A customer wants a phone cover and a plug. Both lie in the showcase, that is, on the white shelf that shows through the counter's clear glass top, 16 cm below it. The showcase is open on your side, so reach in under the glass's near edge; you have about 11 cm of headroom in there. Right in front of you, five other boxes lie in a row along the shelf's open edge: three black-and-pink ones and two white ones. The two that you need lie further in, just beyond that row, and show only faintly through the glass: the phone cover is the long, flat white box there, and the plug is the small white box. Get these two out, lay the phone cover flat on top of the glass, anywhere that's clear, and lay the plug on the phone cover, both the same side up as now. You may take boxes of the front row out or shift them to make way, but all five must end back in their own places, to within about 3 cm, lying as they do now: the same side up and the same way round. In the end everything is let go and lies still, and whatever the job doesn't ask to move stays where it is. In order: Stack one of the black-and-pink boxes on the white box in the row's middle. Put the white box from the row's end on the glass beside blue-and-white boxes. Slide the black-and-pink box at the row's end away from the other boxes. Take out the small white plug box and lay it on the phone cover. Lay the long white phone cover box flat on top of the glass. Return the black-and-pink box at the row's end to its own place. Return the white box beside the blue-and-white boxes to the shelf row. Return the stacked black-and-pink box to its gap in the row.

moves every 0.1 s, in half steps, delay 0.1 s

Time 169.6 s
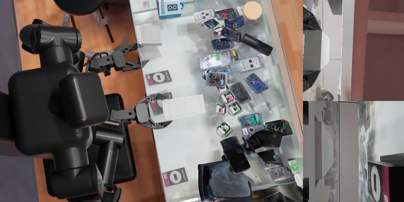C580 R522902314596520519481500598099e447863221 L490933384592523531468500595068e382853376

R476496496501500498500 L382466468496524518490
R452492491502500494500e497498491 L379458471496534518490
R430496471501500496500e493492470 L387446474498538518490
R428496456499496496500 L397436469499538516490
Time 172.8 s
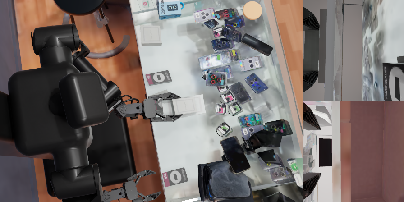C580 R508939236593527526474500596082e442851196 L530896316597520512488500599068e409865369

hold
hold
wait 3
R519504506 L501500498500500500514
R536506512 L501500498500500500514
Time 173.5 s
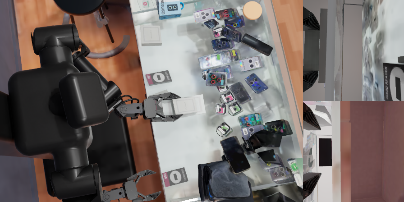C580 R508939237593528526473500596082e443851196 L530896316597520512488500599069e409865369

R554504515 L500500500500500500511e518498516
R558504515 L498500499500500500505e522498522
R555504513 L480494498501502496521
R549504510 L458490495502502494520
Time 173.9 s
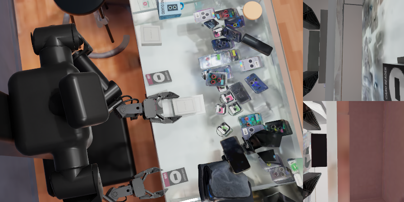C580 R517941240592528526473499596082e446852198 L530896316597519512488500599082e411864372

R530500505499500497468 L429496504502500494515
R513496500499500497468 L413500516501500496506e473480550
R503500497498500499475 L408512544e473466576
R504500495498502499486 L416512565
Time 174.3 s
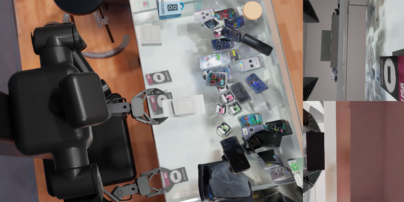C580 R522941241593527526473499596065e447853199 L516894318598515512488501599100e405861379

R504500495498502499486 L417514582
R503500497500500500486 L410518582501500504500
R501498517 L410518582500500506500
R495494536 L412518583503500505500e479436571
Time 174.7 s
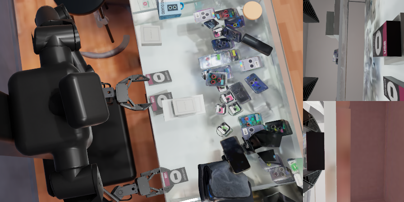C580 R522941241593527526473500596065e447853199 L500895334598515512488501599100e398851394

R492494552 L415516588503502505500e487434567
R492496558 L419516587503504505500
R493498554 L431516597503504503500
R493500548 L441516605503506503500
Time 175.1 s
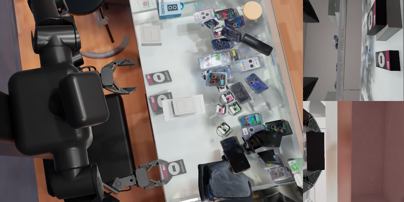C580 R519941251593528526473500596065e448854201 L484897351598517511489502599100e395838407

R498500525 L462514612505508504500
R501498509 L479510617505508504500
R505498497 L491506619503510503500
R505500497 L493506618503510503500
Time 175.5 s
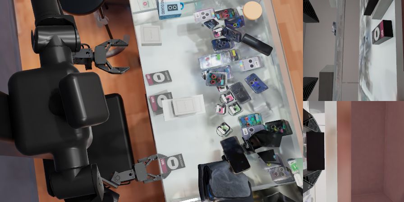C580 R518941256593528526473499596065e448855203 L478899374598518506494502600100e396826416

R503500497 L500504603504510501500
R503498499 L506504586504508501500
L520506555503504505500
L531508527504502508500
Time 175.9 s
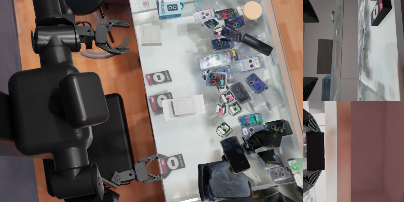C580 R518941256593528526473499596065e448855203 L479900393598520500500501600100e399819420

R503500497 L523500507
R503500497 L508496501
R503500497
hold
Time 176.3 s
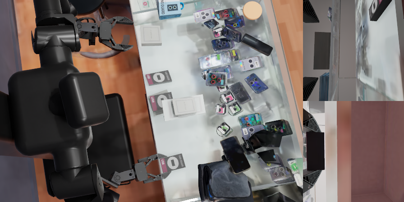C580 R519941256593528526473500596065e448855203 L482900395597522500500500600100e401817421

hold
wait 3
R500500500500500500514 L519504500499500502500
R500500500500500500514 L537506502499500504500
R500500500500500500511 L554502501499502504500
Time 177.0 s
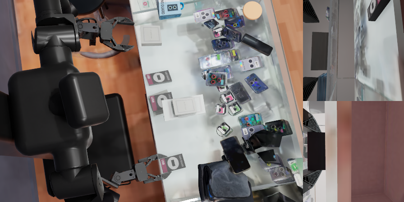C580 R519941256593527526473500596069e448855203 L484902395597524500500500600100e401817421

R500500500500500500505 L561500501501502504500
R477496493 L556498501
R454492487 L551496500500500500500
R434494491499500502510 L530498499500500500468
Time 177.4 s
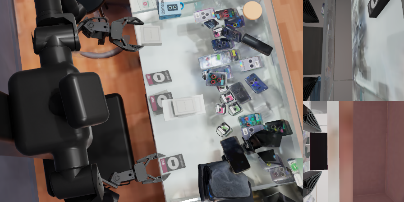C580 R517940255593526526473500596077e448855202 L494903395596528499501500600100e403816422

R429494500499502502510 L513494498498500499468
R446492537499502502508 L502500501498500499474
R463492568 L500500500500500500486
R475486597 L500500500500500500486
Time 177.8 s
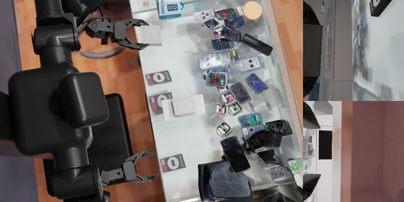C580 R506938259593527525474501597086e444855202 L497902395596528499501500600084e404816422

R480484607504502501500 L501500498500500500486
R482482614504504501500 L484482497
R481482616 L468464496499500502490
R481482616e483526560 L429460485499504508490
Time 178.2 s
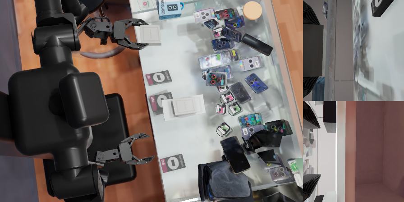C580 R501936279593528523476501597087e443859209 L495900395596527499501500600084e404814423

R482482614503502499500e483526566 L400464476500506513490
R482484608502506501500 L383472471500504515490
R479486609 L382472468500504515490
R482484608 L395482468500500515490
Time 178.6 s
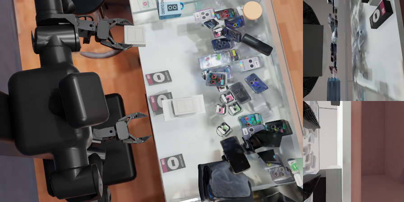C580 R497933302594528522477500597087e440864223 L477891390594533497504500600084e404802426

R483486606500502500500 L410488473500498513490
R486488582 L435520475499498508490
R491490560 L454552481500498506490
R496498526e513502532 L474588483
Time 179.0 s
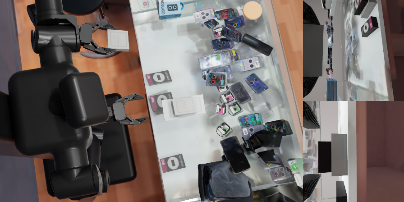C580 R494930322594528521478500598087e439866238 L460894384592540498503499600084e402803425

R499498510e518500516 L487612487
R503498505 L514620494499498497490
R500498500 L536616499498496493490
L569594508500496487490e477604440
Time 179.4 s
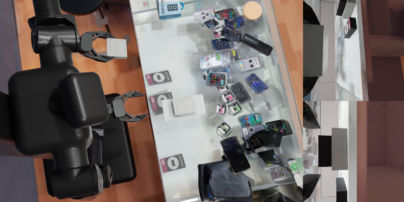C580 R494930323594528521478500598087e440866240 L459915383591541498503500600084e397819419

L591578511499496485490e489598437
Re511500506 L603564519499494485490
Re513500506 L609558514500494485490
R503498503 L615544510500496485490
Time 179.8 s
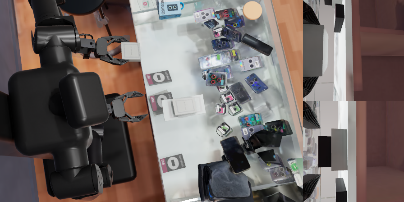C580 R494930323594528521478500598087e441866240 L479933386595532500500500600084e397840406

L609538502499498489490
L577534502
L548532501
L521520500
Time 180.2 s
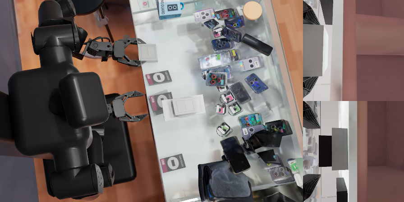C580 R494930323594528521478500598087e442866240 L494941387596528500500500600084e403850397

L509504499
L504498501
hold
hold
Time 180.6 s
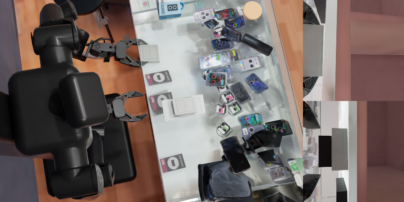C580 R494930323594528521478500598087e442866241 L495941386596528500500500600084e404852395

hold
R518502504 L502498501500500500514
R535506507 L500498500500500500514
R551506510 L500498500500500500511
R558506510 L500500500500500500505
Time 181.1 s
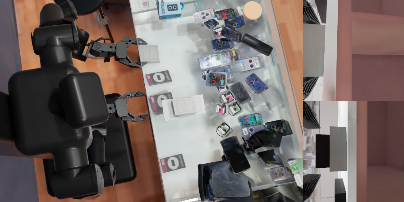C580 R499931324594528521478500598087e444866242 L496941386596527500500500600096e404852395

R553506511 L479498500500500500508
R546504508 L458496501502500501507
R526502504501500498469 L424496501501500503506
R510498501501500498469 L404492498
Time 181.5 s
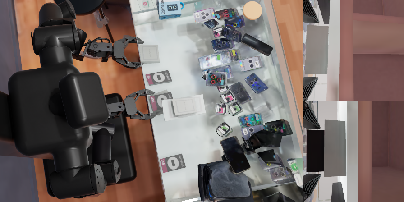C580 R507932326594528521478500598084e447866245 L491939387597526501499500600101e402851396

R502500501500500500475 L396494496
R500500500500500500486 L398496497
R500498500500500500485 L418498499
R499498502500500500485 L437500501
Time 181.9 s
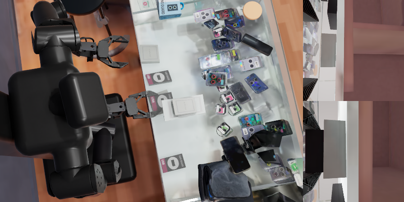C580 R508933326594527521478500598071e447866244 L473937386596526501499500600103e395849396

R502490486 L466500500
R506484468 L485504501
R513488433 L496502501
R517494407 Le487498496
